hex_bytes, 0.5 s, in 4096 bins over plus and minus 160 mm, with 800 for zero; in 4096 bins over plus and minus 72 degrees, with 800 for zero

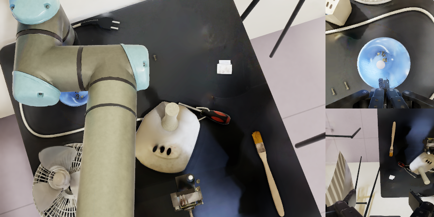R 333 538 30, -12 88 46, -96 1 -27, 88. L -208 893 299, 0 100 -2, -100 0 9, 2. Camera 968, 0 98 22, 100 0 0

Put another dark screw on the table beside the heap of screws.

80080080080080080000079D7048008118277E2FFF
